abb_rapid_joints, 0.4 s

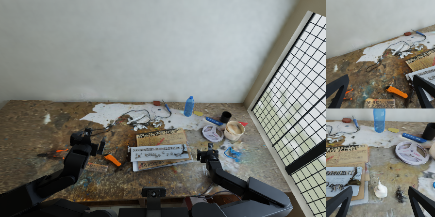R joints -57 75 75 -132 -82 -55 18, 427 -326 175, 87 3 -49, 4 -100 0, 87. L joints 104 -75 -61 141 68 44 -82, 342 305 456, 94 1 -35, -11 -95 -30, 99. Camera -93 -7 1095, 70 -4 -71, -1 -100 4
T_ROB_R: MoveAbsJ [-57.4,74.7,74.7,-131.8,-81.7,-54.5,18.3], vmax, fine, tool0;
T_ROB_R: g_MoveTo 87.2;
T_ROB_L: MoveAbsJ [103.9,-75.4,-61.4,140.7,68.0,44.5,-81.6], vmax, fine, tool0;
T_ROB_L: g_MoveTo 99.1;

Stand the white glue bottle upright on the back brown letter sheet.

T_ROB_R: MoveAbsJ [-49.9,70.9,77.2,-124.3,-82.0,-50.9,9.7], vmax, fine, tool0;
T_ROB_R: g_MoveTo 77.2;
